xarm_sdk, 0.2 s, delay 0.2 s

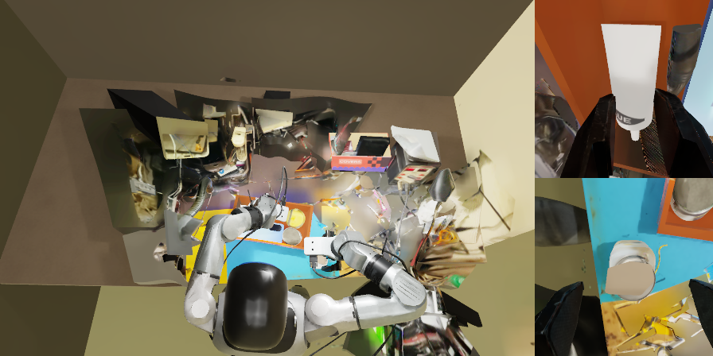R 184 -170 115, -1 26 -97, 100 2 -1, 75. L 344 40 33, 28 20 -94, -95 18 -24, 23. Camera -12 -14 1113, 40 2 -92, 5 -100 0
right.set_servo_cartesian([184.4, -169.8, 115.2, -179.6, -15.0, 91.0])
right.set_gripper_position(777)
left.set_servo_cartesian([343.9, 40.4, 33.4, -165.7, 13.8, -97.5])
left.set_gripper_position(240)

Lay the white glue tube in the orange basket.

right.set_servo_cartesian([184.4, -169.6, 115.3, -179.7, -15.0, 91.0])
right.set_gripper_position(785)
left.set_servo_cartesian([342.1, 40.9, 28.1, -166.1, 14.1, -97.7])
left.set_gripper_position(380)
